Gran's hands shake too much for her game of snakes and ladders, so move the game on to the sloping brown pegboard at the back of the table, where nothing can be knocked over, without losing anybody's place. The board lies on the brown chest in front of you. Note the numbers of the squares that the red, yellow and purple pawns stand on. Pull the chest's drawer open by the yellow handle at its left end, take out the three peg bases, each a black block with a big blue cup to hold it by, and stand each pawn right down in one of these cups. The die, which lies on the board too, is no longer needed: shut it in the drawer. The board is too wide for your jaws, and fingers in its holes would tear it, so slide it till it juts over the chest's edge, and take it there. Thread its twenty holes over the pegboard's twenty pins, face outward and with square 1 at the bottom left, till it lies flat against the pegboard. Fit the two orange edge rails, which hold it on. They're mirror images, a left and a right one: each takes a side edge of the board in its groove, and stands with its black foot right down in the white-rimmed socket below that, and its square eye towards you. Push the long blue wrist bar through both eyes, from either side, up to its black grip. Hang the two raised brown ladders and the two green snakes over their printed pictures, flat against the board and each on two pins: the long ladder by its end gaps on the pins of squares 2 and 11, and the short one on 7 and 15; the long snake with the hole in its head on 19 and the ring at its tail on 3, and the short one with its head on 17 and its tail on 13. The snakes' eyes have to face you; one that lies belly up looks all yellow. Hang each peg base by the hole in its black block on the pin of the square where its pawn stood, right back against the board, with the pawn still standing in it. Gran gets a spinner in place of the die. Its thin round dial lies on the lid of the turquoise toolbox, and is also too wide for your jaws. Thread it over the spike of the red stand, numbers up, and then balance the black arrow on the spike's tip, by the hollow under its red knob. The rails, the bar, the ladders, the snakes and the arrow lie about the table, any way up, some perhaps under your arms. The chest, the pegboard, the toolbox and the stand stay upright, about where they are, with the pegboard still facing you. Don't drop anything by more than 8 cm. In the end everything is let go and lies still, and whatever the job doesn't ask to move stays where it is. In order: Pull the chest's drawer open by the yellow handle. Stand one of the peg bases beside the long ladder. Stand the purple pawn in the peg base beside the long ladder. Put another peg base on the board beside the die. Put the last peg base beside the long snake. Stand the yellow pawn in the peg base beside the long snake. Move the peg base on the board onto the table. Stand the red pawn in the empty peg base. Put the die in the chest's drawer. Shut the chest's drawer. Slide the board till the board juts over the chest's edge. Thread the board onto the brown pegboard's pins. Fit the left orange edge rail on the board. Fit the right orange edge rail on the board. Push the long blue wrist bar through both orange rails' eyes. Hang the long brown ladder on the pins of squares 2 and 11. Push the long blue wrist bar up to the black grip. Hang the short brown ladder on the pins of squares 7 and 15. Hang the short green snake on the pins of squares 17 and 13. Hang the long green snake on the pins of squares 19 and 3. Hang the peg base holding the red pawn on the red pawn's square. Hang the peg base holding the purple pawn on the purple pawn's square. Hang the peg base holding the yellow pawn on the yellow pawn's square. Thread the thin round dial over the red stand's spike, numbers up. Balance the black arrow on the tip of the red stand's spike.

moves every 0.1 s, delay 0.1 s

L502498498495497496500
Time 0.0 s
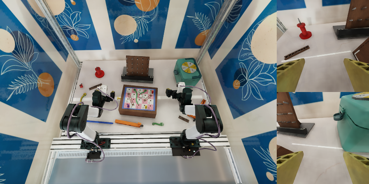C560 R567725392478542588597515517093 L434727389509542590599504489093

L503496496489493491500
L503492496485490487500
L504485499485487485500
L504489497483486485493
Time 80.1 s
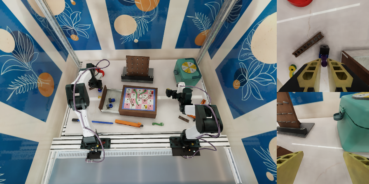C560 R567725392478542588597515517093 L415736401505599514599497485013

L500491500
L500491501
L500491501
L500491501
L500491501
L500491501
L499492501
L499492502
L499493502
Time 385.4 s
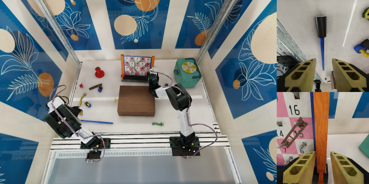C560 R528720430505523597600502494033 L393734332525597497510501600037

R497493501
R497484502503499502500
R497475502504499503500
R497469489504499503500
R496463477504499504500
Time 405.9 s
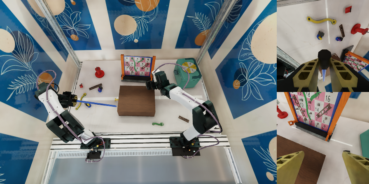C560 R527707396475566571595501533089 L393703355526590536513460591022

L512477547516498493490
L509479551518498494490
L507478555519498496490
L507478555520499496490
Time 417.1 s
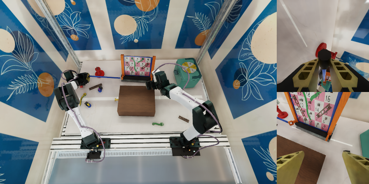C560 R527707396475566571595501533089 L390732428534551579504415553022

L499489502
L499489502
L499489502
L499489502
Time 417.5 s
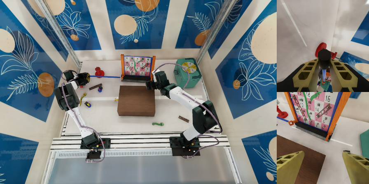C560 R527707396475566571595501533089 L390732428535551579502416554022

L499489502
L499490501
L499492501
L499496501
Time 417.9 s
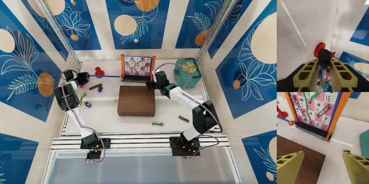C560 R527707396475566571595501533089 L390730428534551579502415553022

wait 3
L500500500500501501490
L501499501501501502490
L501499501501502503490
L502499501502503504490
L501499501502502504490
L501499501501502503490
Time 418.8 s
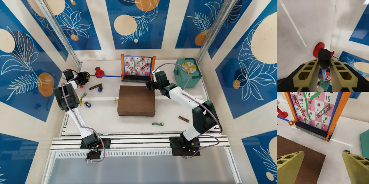C560 R527707396475566571595501533089 L390729428534550580503415552022

L500499500501502503490
L500499500501502503490
L500499500501502502490
hold
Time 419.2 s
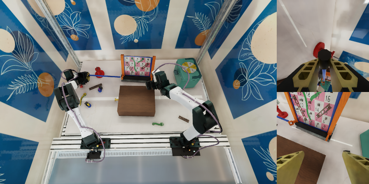C560 R527707396475566571595501533089 L391729429534550579504415552022

hold
hold
hold
hold
hold
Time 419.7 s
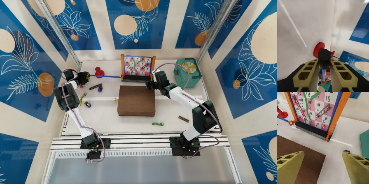C560 R527707396475566571595501533089 L391729429534550579505415552022

L501499501
hold
hold
hold
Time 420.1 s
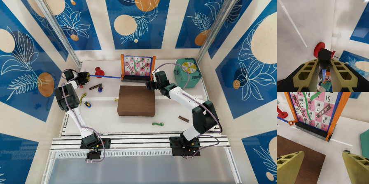C560 R527707396475566571595501533089 L391730428534551579506415552022

hold
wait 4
L503500500
L505500501
L506500501
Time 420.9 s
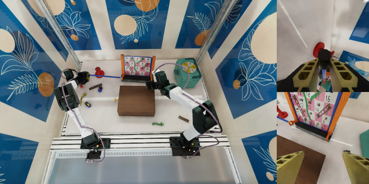C560 R527707396475566571595501533089 L391729429534550579507414551022

L507500501
L506500501500500499490
L505499501
L505499501500500500490
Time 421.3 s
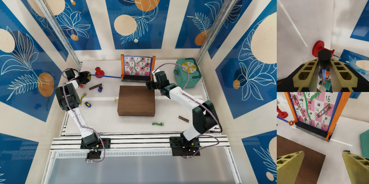C560 R527707396475566571595501533089 L393729429536550579508414551022

L505499501
L505499501
L505499501500500500490
L505498501
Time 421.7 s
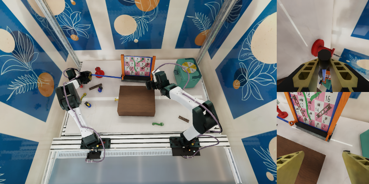C560 R527707396475566571595501533089 L395729430537550578508414551022

L505498501
L504498501
L502498501
L501498500
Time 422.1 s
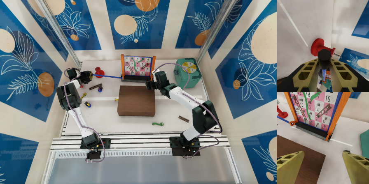C560 R527707396475566571595501533089 L397729430537551578509415551022

L501498500
L501498500
L500498500
L500498500
L500498500
L500498500
L500498500
L500498500
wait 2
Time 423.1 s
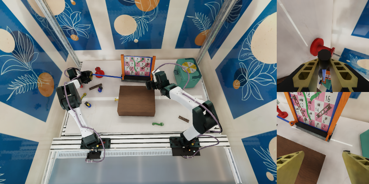C560 R527707396475566571595501533089 L397729430537551578509415551022

hold
L500500500
L502501500
L503501501
L504502501
L506502501
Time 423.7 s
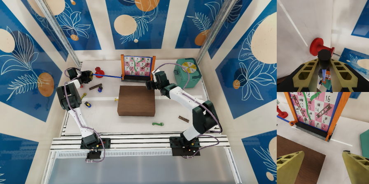C560 R527707396475566571595501533089 L398729431537551578509415551022

L507502500
L507502498
L507502498
L507501498
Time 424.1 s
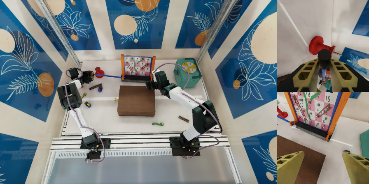C560 R527707396475566571595501533089 L400729430537551578509415551022

L507501498
L508501498
L508502498500499499490
L505502498
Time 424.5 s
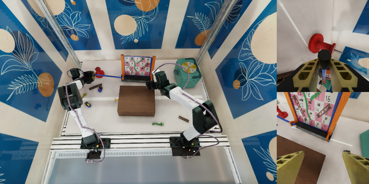C560 R527707396475566571595501533089 L402729430536551578509415551022

L503502499
hold
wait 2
L507501498
L514500497
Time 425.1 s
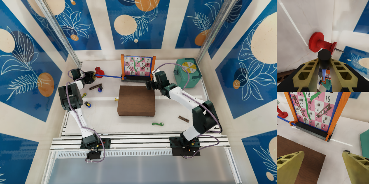C560 R527707396475566571595501533089 L404729429536551578508415552022

L521500496500499500490
L524499496
L525500497
L525500497501499499490
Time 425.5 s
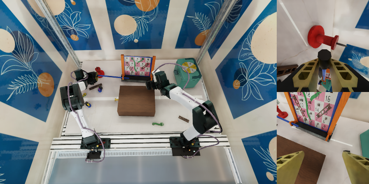C560 R527707396475566571595501533089 L409729428535551578508415552022

L525500497
L523500498
L515499499
L513498500
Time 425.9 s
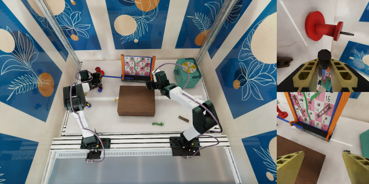C560 R527707396475566571595501533089 L418730426535551579507415552022

L511498500
L512498500
L509498500
L508498500
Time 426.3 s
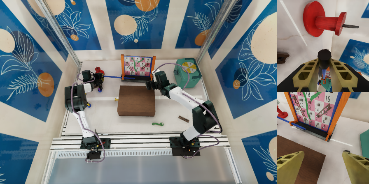C560 R527707396475566571595501533089 L422730426535551579506415553022

L508498500501500500490
L509497501
L510497501
L508497501
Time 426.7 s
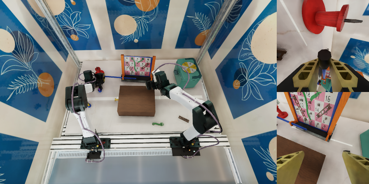C560 R527707396475566571595501533089 L424730426534552579506415553022

L504497501
L502497501
L501497501
L501497502
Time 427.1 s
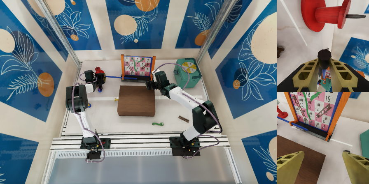C560 R527707396475566571595501533089 L425730425534552578506416553022

L501497502
L501497502
L501497502
L501497502
L501497502
L501497502
L501497502
L501497502
L501497502
L510498500502500500490
L520500499501499499490
L527501498
L528501497500498498490
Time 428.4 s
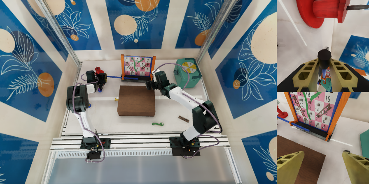C560 R527707396475566571595501533089 L428730426535550579507415552022

L524501496499497498490
L521501497499497498490
L519500497499497499490
L517500498
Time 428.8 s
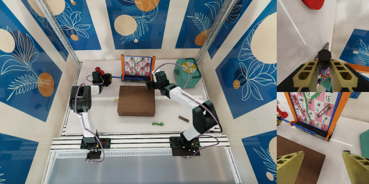C560 R527707396475566571595501533089 L438730425536550579506414551022

L511499498
L508499499
L505500499
L505499499
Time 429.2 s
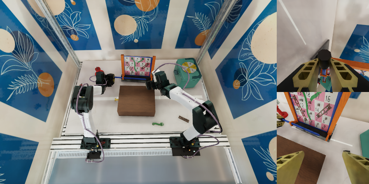C560 R527707396475566571595501533089 L445730424536550579505414552022

L503499500
L502499500
L503499500
L504499500
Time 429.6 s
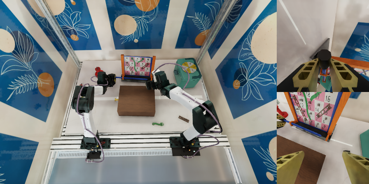C560 R527707396475566571595501533089 L447730424536550579505415552022

L503499500
hold
L497499500
L496499500
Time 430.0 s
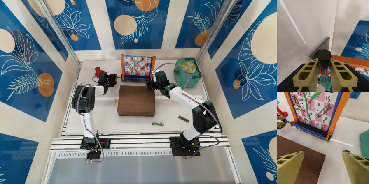C560 R527707396475566571595501533089 L449730424536550579505415552022

L496499500
L496499500
L496499501
L496499501
L496501500
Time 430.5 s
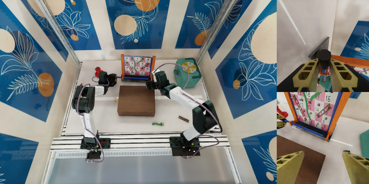C560 R527707396475566571595501533089 L449730424535549579504414551022

L497502500
L497501500
L497502500
L497502500
L497501500
L498501500
L500501500
L501501499
L502500499
L502500499499499502490
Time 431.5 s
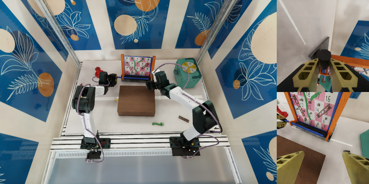C560 R527707396475566571595501533089 L450729424535550580504414551022

L503500499
L503500499
L503500499
hold
